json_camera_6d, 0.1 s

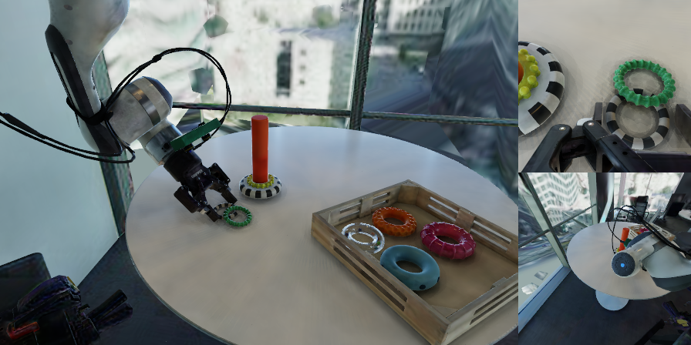R -77 83 788, 68 73 0, -45 42 -79, 71. Camera 458, 0 -88 -48
{"arm": {"position": [-0.077, 0.083, 0.788], "rotation": [0.580, -0.536, -0.613, -0.450, 0.417, -0.790], "gripper": 0.071}}

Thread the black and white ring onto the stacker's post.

{"arm": {"position": [-0.078, 0.082, 0.789], "rotation": [0.572, -0.537, -0.620, -0.450, 0.426, -0.785], "gripper": 0.067}}
